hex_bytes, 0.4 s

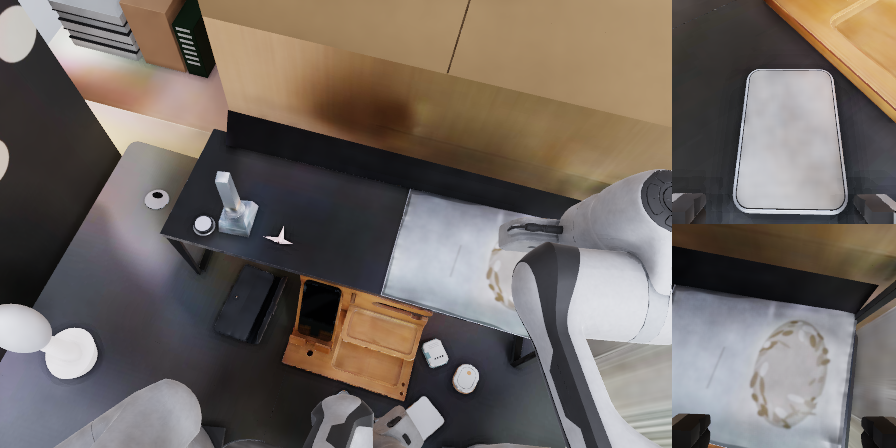R 344 700 296, 2 97 23, 100 0 -10, 78. L 59 1107 50, -24 92 31, 81 2 59, 76. Camera 1133, 1 90 43, 100 -1 0

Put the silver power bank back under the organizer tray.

8008008008008008000007FE7FF8018078057FD06E
